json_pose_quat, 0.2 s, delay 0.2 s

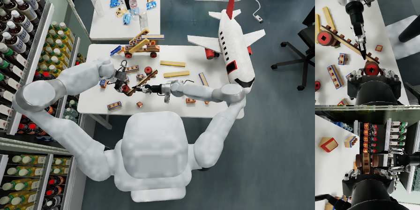R 469 107 121, 16 97 -17, -1 17 99, 31. L 458 160 152, 2 -17 -99, -94 34 -8, 51. Camera -27 -25 1216, 32 -1 -95, -6 -100 -1
{"right": {"position": [0.469, 0.107, 0.121], "rotation": [0.066, 0.049, 0.762, 0.642], "gripper": 0.031}, "left": {"position": [0.458, 0.160, 0.152], "rotation": [0.040, 0.569, -0.818, 0.075], "gripper": 0.051}}

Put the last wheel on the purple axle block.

{"right": {"position": [0.470, 0.110, 0.128], "rotation": [0.067, 0.049, 0.758, 0.647], "gripper": 0.000}, "left": {"position": [0.456, 0.159, 0.141], "rotation": [0.041, 0.568, -0.818, 0.074], "gripper": 0.010}}
